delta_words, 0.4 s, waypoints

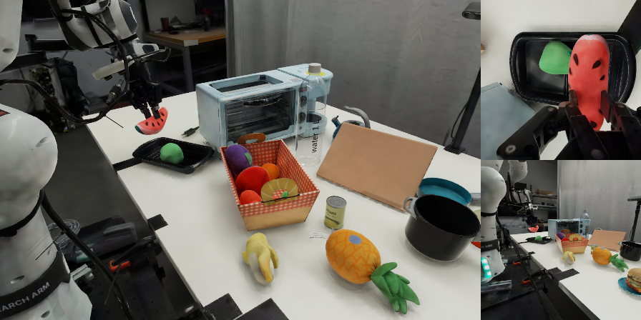R -284 360 922, 25 95 -19, -85 31 42, 33. Camera 497, -2 50 87, 100 4 0

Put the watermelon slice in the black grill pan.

R left 15 down 42 away 11 cw 1 close 32
